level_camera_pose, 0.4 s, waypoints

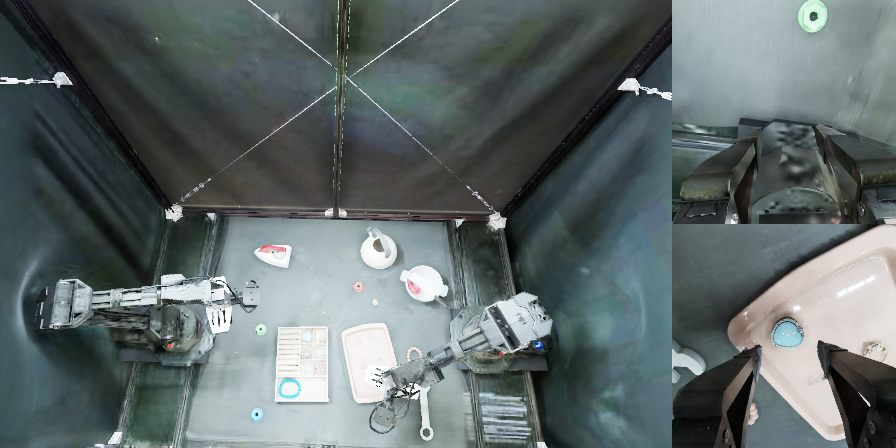R 178 1217 83, -1 100 0, -94 -1 33, 42. L -300 1120 262, 0 100 0, 20 0 -98, 39. Camera 1251, 2 90 44, 100 -2 0
R545804271499600500406499533042 L425780316500600500520500402039

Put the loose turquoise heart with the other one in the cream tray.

R545809271500600501406500534043 L425780316500600500520500402040
